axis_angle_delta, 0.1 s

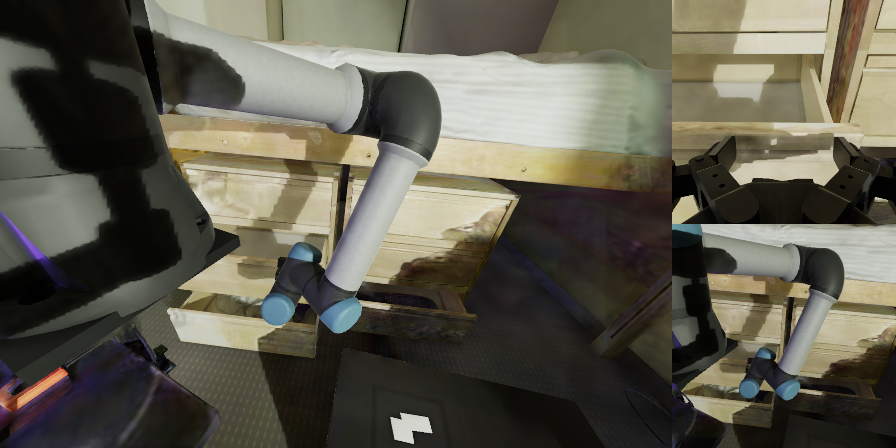R 459 97 -700, 88 30 -37, 32 -95 0, 85. Camera -62 -218 -172, 82 31 -48, 39 -92 7

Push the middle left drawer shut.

position: 0.1 -0.2 -1.0; rotation: 0.33 -0.91 -0.25 1.9
